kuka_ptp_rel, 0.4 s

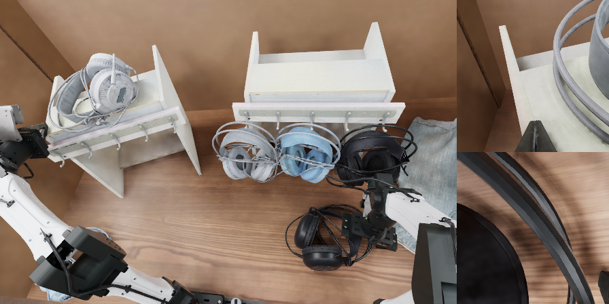R joints -3 95 46 -47 -6 9, 223 -243 19, -10 12 -99, -23 -97 -9, 92. L joints 59 103 115 -40 50 27, 349 586 423, 94 11 -31, 9 -99 -7, 0. Camera -9 -15 859, 53 20 -82, 11 -98 -17

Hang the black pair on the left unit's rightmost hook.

R: PTP_REL {A1 0.04, A2 -0.65, A3 -0.16, A4 -0.10, A5 -0.05, A6 0.43}
R: GRIP(27.3)
